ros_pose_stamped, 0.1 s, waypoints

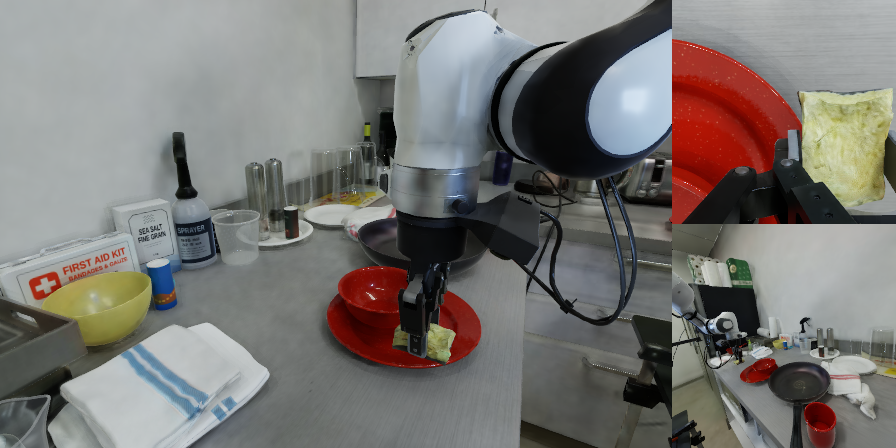R 515 224 94, -1 -2 -100, 1 100 -2, 46. Camera 432 584 363, 47 -82 -32, -87 -49 -1
pose: {position: {x: 0.5150, y: 0.2235, z: 0.0943}, orientation: {x: -0.006, y: -1.000, z: 0.010, w: 0.007}}
gripper: {position: 0.0456}

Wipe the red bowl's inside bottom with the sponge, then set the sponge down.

pose: {position: {x: 0.4812, y: 0.2514, z: 0.0764}, orientation: {x: -0.010, y: -1.000, z: 0.002, w: 0.004}}
gripper: {position: 0.0061}
